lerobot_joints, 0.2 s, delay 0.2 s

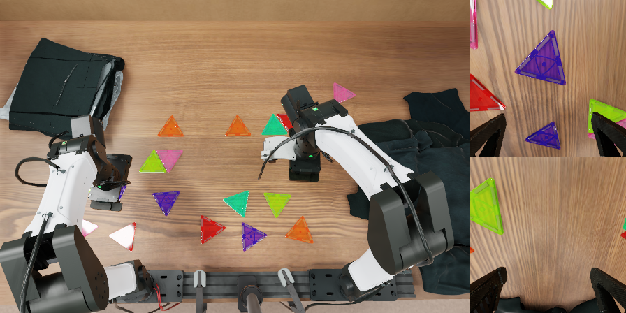R joints 22 102 70 -59 0 -65, 288 -137 75, -2 -1 -100, 100 -7 -2, 85. L joints 13 86 52 -57 0 -70, 228 305 67, -2 -1 -100, 99 -11 -2, 85. Camera 26 28 899, 32 0 -95, -1 -100 0
{"right_j1.pos": 22.0, "right_j2.pos": 101.6, "right_j3.pos": 69.9, "right_j4.pos": -59.2, "right_j5.pos": -0.3, "right_j6.pos": -65.1, "right_grip.pos": 92, "left_j1.pos": 13.0, "left_j2.pos": 86.5, "left_j3.pos": 52.1, "left_j4.pos": -56.9, "left_j5.pos": 0.0, "left_j6.pos": -70.1, "left_grip.pos": 92}

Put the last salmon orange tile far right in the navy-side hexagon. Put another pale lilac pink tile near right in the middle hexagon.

{"right_j1.pos": 27.2, "right_j2.pos": 87.1, "right_j3.pos": 53.6, "right_j4.pos": -56.8, "right_j5.pos": -0.2, "right_j6.pos": -55.2, "right_grip.pos": 93, "left_j1.pos": 29.8, "left_j2.pos": 80.3, "left_j3.pos": 45.9, "left_j4.pos": -56.7, "left_j5.pos": -0.4, "left_j6.pos": -44.9, "left_grip.pos": 93}
